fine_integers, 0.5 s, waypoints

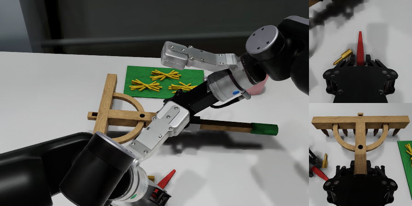R 552 -21 67, 6 70 -71, 100 -9 -1, 24. L 419 -5 14, 41 -34 -85, -64 -77 0, 22. Camera 89 35 577, 71 -6 -71, -3 -100 5
55232,-2129,6659,-18563,-16862,-7576,2388,41878,-523,1403,26806,-9793,7716,2211

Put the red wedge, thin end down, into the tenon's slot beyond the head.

55233,-2122,6669,-18560,-16861,-7589,0,41881,-427,3888,26797,-10021,7798,0
